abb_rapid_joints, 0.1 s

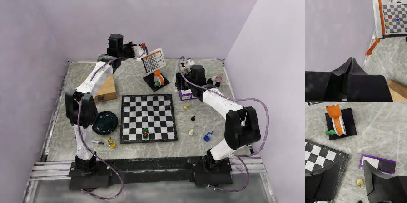R joints 15 90 60 -3 -5 -1, 429 -179 165, 79 29 -54, 33 -94 -2, 52. L joints -19 117 109 -15 12 66, 578 102 282, 78 -50 -38, -55 -24 -80, 0. Camera -173 22 953, 52 -4 -86, -4 -100 2
T_ROB_R: MoveAbsJ [14.5,90.0,59.6,-2.6,-4.8,-1.1], vmax, fine, tool0;
T_ROB_R: g_MoveTo 51.8;
T_ROB_L: MoveAbsJ [-19.3,117.2,109.0,-15.3,12.1,65.8], vmax, fine, tool0;
T_ROB_L: g_MoveTo 0.0;

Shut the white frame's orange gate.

T_ROB_R: g_MoveTo 51.9;
T_ROB_L: MoveAbsJ [-19.6,119.2,110.5,-14.1,11.9,65.5], vmax, fine, tool0;
T_ROB_L: g_MoveTo 0.1;
